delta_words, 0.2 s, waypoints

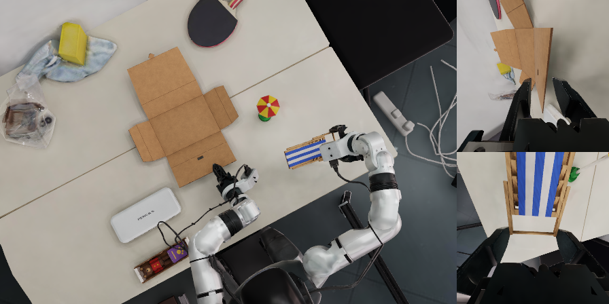R 302 1220 194, -27 95 17, -30 -25 92, 69. L -33 1285 124, -45 57 69, 26 82 -51, 34. Camera 1354, 0 99 14, 100 0 0

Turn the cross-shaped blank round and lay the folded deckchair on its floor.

R right 0 tipaway 0 close 12 L left 6 down 4 away 7 tipaway 0 open 1
